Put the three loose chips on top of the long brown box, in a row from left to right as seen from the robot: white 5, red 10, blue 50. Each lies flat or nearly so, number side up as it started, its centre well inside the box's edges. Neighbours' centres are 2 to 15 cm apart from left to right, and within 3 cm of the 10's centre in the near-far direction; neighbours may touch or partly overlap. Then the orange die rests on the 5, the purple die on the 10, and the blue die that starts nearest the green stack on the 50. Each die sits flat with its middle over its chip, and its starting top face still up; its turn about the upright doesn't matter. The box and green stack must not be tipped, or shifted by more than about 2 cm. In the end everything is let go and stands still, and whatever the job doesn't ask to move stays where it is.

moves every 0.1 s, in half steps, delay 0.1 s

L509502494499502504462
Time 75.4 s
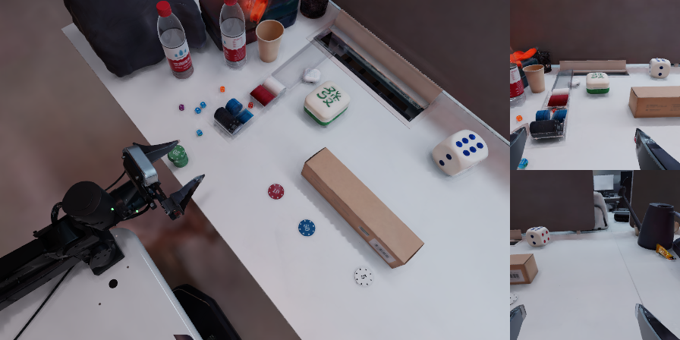C567 R556647203577505563563503423088 L464644323579500562562502421089

L520506489499504508462
L543508477495508515476
L558506470496510522495
L583510456495514530500
L600516449491516537500
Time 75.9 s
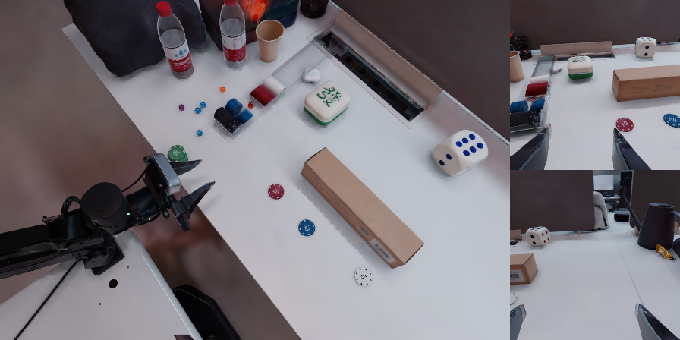C567 R556647203577505563563503423088 L476650316583519553553507415051

L619520438488522543500
L628526431486524544500
L631536426485524550500
L631540426485524552500
L627544423482526554500
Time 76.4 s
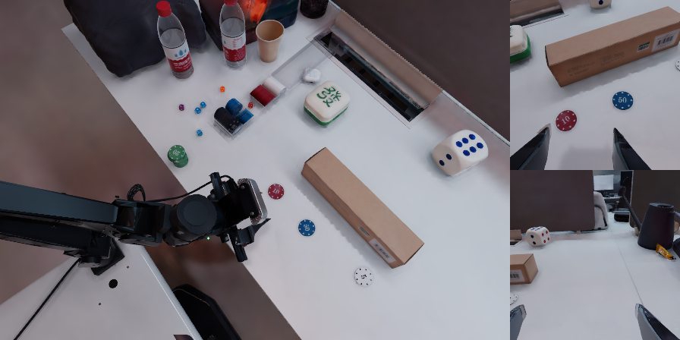C567 R556647203577505563563503423088 L508657299576556532529514405051

L626548421482528556500
L622552420482530558500
L618556421482530558500
L600562426485526552500
L587566432488524547500
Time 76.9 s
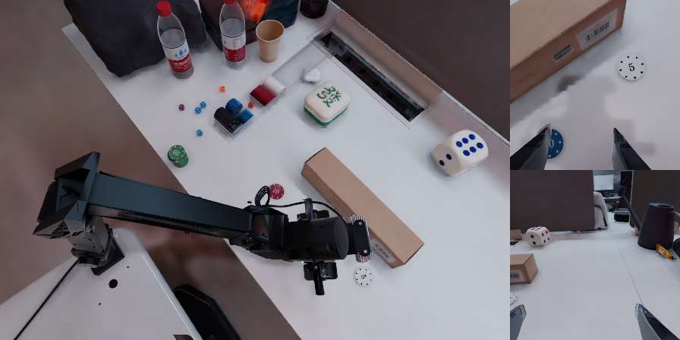C567 R556647203577505563563503423088 L543670279548588505501505400051

L566560447489520537500
L550552460493516529500
L529536475497508520500
L513526482498506510500
L500510490
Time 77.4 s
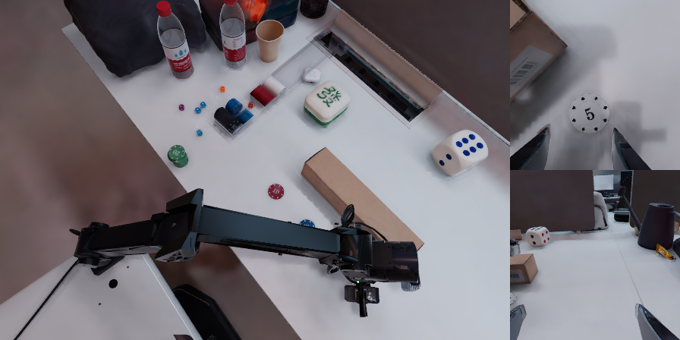C567 R556647203577505563563503423088 L553681272533594498493500400051

hold
L500494500
L500496500
L498496500
hold
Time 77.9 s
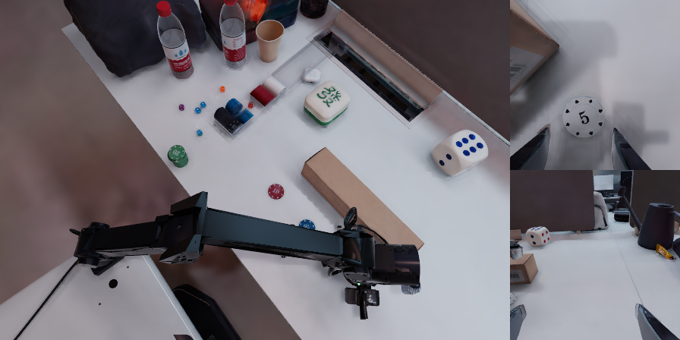C567 R556647203577505563563503423088 L553681272533594497493500400051

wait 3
L502502500
L506506499500500498500
L510510500
L512512500501498496500
L512514500
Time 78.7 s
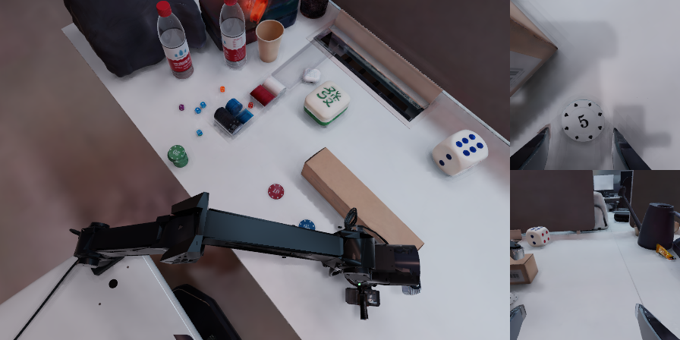C567 R556647203577505563563503423088 L554682272534594497492500400051

L514512500499500494500
L508512501
L506508501
L506502501
L500500500
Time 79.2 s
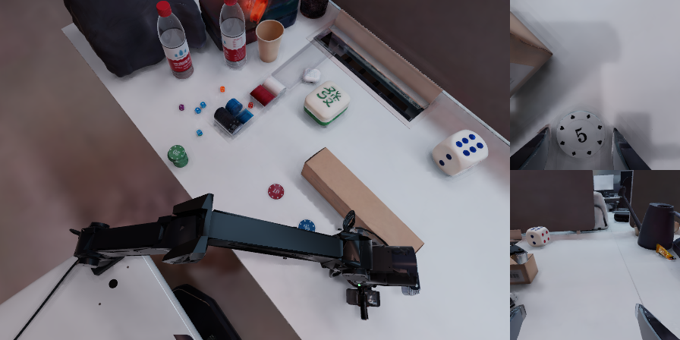C567 R556647203577505563563503423088 L556685271536593497492499400051

L500500500
hold
hold
L500500500500500500460
L500500500500500500460
